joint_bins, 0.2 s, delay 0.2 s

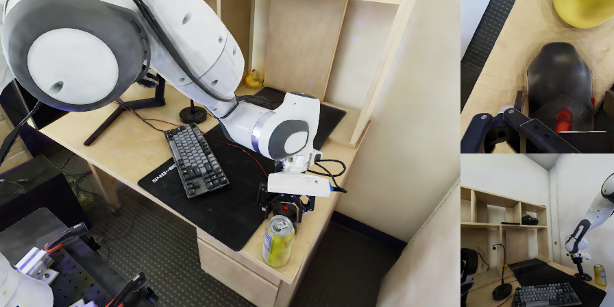R joints -32 44 5 -97 -20 131 -43, 536 -322 12, -23 -11 -97, -47 88 2, 85. Camera 88 -469 629, 62 45 -64, 58 -81 0

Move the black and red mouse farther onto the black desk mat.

128 127 128 128 128 127 128 128
